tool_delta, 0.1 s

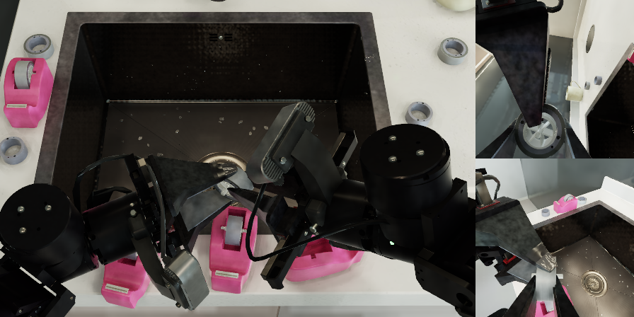R 14 509 270, -79 41 45, 49 0 87, 18. L -9 518 279, 92 -7 39, 11 99 -9, 42. Camera 686, 1 86 51, 100 -1 0

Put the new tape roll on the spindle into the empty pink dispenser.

R500500500500500500488 L500500500500500500491
